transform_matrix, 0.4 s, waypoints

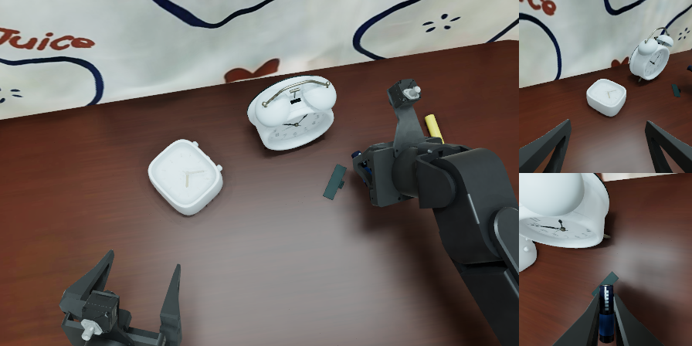R 550 -119 76, 43 37 -82, 19 -93 -32, 13. L 442 167 138, 89 -31 -34, -33 -94 -1, 75. Camera 352 48 739, 29 -4 -96, -13 -99 0
right matrix: 0.880 0.191 0.434 0.550 0.017 -0.928 0.372 -0.119 0.474 -0.320 -0.820 0.076; gripper: 0.013
left matrix: 0.315 -0.333 0.889 0.442 -0.125 -0.943 -0.309 0.167 0.941 -0.014 -0.339 0.138; gripper: 0.075

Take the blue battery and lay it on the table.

right matrix: 0.927 0.316 0.203 0.511 0.059 -0.655 0.753 -0.024 0.371 -0.686 -0.626 0.092; gripper: 0.000
left matrix: 0.238 -0.664 0.709 0.448 -0.217 -0.748 -0.628 0.094 0.947 -0.004 -0.322 0.122; gripper: 0.066
